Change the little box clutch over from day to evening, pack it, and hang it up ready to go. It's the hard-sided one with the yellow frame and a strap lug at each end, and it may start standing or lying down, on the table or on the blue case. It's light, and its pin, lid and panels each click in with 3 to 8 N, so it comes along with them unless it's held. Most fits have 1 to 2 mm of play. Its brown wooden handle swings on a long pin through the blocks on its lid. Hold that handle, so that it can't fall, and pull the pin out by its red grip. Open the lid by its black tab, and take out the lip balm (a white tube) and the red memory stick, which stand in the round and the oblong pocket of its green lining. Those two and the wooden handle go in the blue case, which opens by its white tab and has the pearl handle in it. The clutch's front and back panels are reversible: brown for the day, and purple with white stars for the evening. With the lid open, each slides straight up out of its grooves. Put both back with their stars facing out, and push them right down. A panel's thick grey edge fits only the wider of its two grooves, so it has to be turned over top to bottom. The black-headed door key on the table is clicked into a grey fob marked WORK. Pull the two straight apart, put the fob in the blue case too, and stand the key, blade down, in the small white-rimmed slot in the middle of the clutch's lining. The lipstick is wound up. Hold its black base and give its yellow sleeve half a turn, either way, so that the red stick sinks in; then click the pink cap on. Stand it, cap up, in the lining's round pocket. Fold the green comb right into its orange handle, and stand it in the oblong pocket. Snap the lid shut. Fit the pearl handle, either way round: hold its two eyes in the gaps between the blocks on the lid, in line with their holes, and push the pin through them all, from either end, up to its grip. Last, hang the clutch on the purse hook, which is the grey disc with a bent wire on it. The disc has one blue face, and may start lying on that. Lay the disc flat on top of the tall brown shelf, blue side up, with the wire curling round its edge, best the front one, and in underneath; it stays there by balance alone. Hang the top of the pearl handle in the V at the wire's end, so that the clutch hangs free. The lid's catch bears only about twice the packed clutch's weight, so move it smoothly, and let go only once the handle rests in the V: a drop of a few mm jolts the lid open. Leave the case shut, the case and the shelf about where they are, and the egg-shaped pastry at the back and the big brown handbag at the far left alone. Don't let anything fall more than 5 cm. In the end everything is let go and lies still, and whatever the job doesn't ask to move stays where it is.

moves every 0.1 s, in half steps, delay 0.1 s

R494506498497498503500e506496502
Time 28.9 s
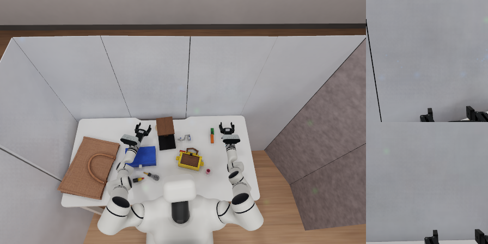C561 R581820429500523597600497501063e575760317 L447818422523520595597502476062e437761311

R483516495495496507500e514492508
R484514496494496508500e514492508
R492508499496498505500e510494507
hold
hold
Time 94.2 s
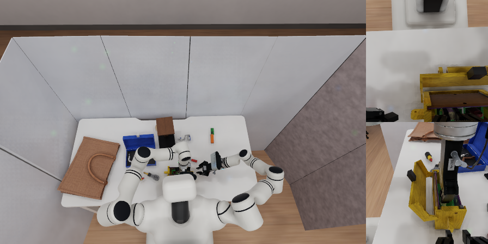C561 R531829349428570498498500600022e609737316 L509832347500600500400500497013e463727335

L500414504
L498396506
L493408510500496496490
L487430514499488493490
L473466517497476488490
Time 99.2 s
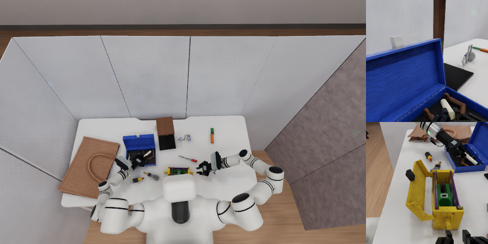C561 R531829349428570498498500600022e609737316 L449839376551544574582500443013e419765280

hold
hold
L504500502500500500514
L502500501500500500510
L500500500500500500507
hold
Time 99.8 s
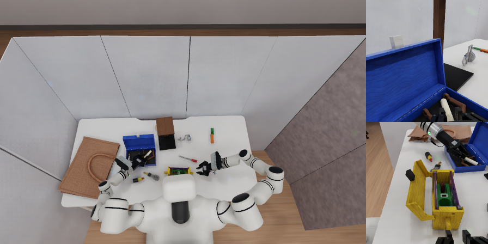C561 R531829349428570498498500600022e609737316 L449839377551544574582500443022e419765280

hold
hold
L497484477497506503500
L495470455492512503500
L510472456485522509500
L530480469481530514500
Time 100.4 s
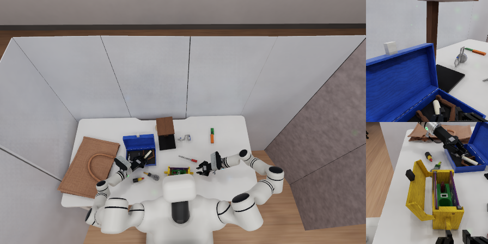C561 R531829349428570498498500600022e609737316 L451835371555548568579497438022e414762276

L547474481486536513500
L546474483486534513500
L546476483487534516500
L548474484488534517500
L547474485491532516500
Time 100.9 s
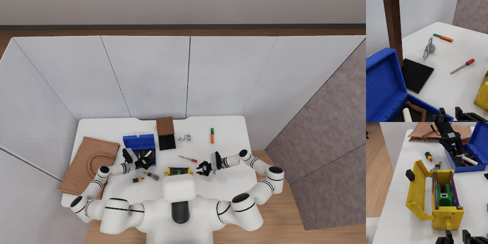C561 R531829349428570498498500600022e609737316 L463830365565564541559492420022e401750286

L547472485493534517500
L548474484494532519500
L551474483496530520500
L551474483497528523500
L549472486499528523500
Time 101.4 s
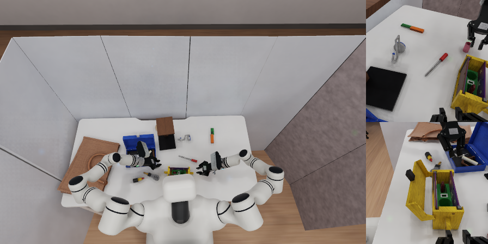C561 R531829349428570498498500600022e609737316 L475824359562577518538491408022e400737304

L549472486502528527500
L548474484501526529500
L547478485503526529500
L543486486503524529500
L538496482501522533500
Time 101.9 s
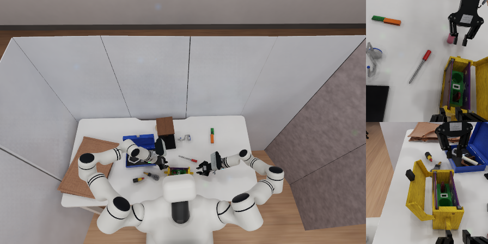C561 R531829349428570498498500600022e609737316 L487819355543590506521497402022e410722324

L536502481501520533500
L524502489500514520500
L517504492501510518500
L510508491501508524500
L521504487500512522500
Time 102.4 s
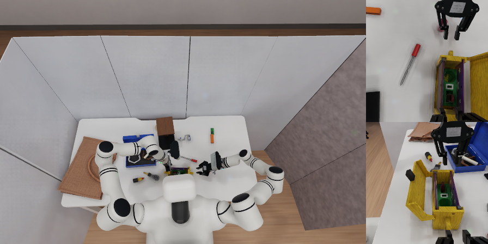C561 R531829349428570498498500600022e609737316 L492820352522598502510500401022e428717335

L514502493499506513500
L507504494499504513500
L507506494500504515500
L513504490500504515500
L513504490497504516500
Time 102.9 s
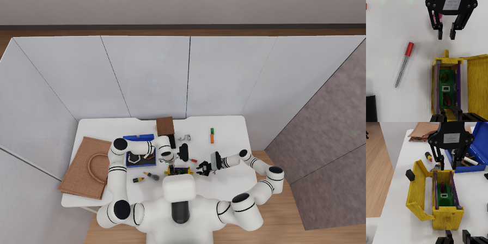C561 R531829349428570498498500600022e609737316 L496821350508600501505501400022e441715338

L510504491498504514500
L506504496501504509500
hold
hold
hold
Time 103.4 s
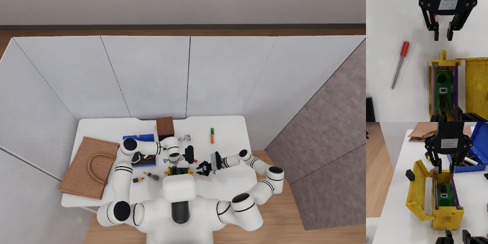C561 R531829349428570498498500600022e609737316 L497821349500600500503500400022e450716339

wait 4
L501518498500504500500
L501532498498506499500
L502528496
L501512498
hold
